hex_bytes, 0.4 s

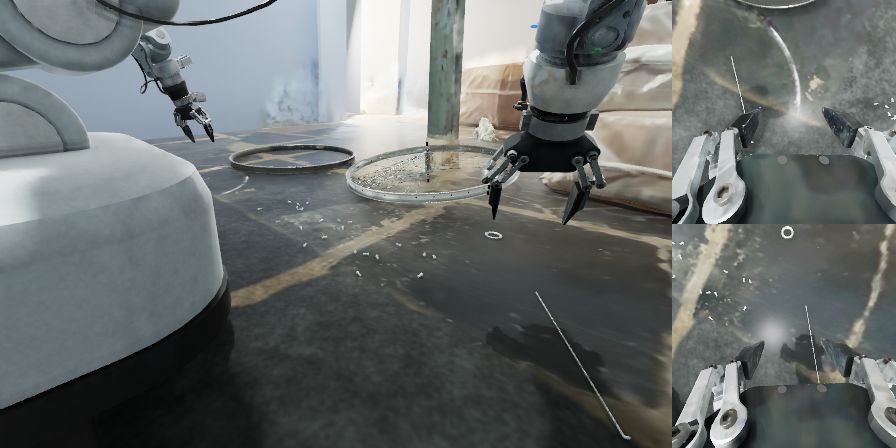R 251 165 426, 14 93 34, 95 -3 -31, 82. L -435 161 1147, 22 93 31, 91 -7 -42, 82. Camera 338, 0 37 93, 100 1 0

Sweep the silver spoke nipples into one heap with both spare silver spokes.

74398E83885F71376E3497E05C384F88371471834A
